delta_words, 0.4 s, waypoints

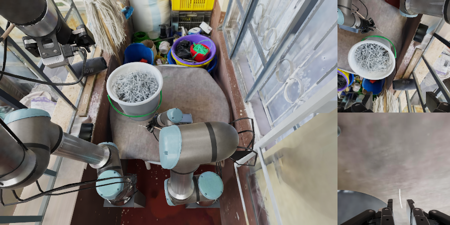R -133 1009 519, -53 81 24, -42 0 -91, 26. L -281 346 412, -16 87 47, -94 0 -33, 87. Camera 1064, -1 86 52, 100 1 0

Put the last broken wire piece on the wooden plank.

R left 3 down 2 away 1 tipaway 0 open 1 L open 1
